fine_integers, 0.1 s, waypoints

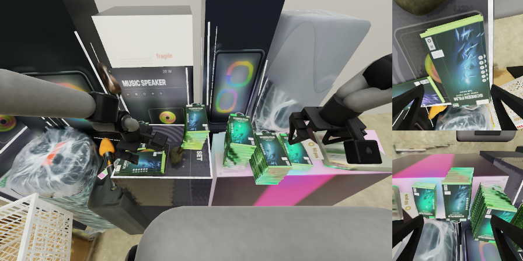R 320 -235 220, 10 0 -99, -1 100 0, 89. L 390 262 78, 5 2 -100, -98 19 -5, 89. Base. Camera 65 60 520, 70 0 -72, 0 -100 0
32001,-23508,22046,-75,30408,23,8888,39007,26241,7793,-19630,23840,-326,8872,0,0,0

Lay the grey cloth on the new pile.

32017,-23524,22065,-54,30370,-197,8888,38908,25789,7509,-18175,24881,-149,8923,-3,1,0
